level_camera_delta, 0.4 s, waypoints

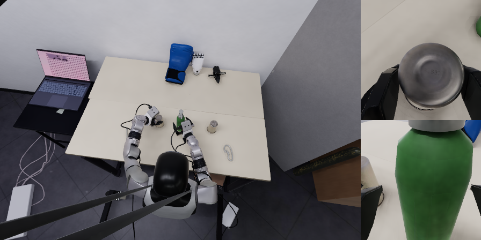R 20 953 502, -41 17 90, 91 0 42, 80. L -111 989 535, 60 66 45, 61 -1 -79, 50. Camera 1053, 2 88 47, 100 -2 0

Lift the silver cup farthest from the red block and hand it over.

R511500474500498505501 L501486497504503500459
